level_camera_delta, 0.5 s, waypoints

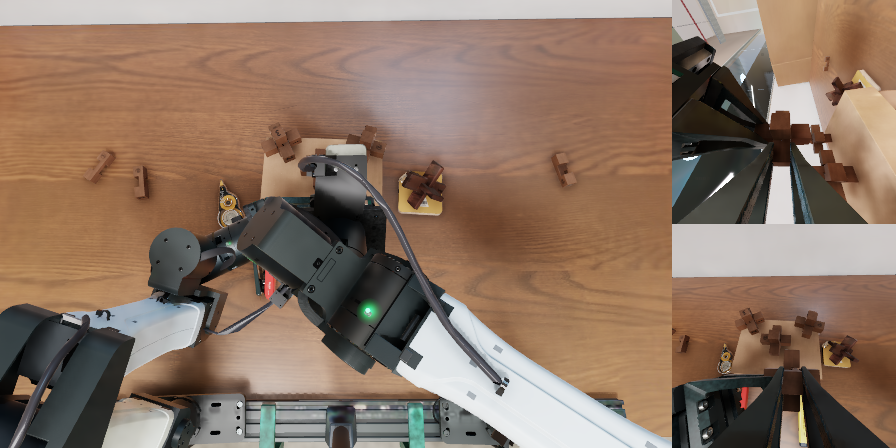R 0 483 161, 0 66 75, 100 -1 1, 18. L -27 511 155, 91 -5 42, 0 99 11, 17. Camera 705, -1 97 25, 100 1 0

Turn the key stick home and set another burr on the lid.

R497500500500500501482 L500500500499500500483
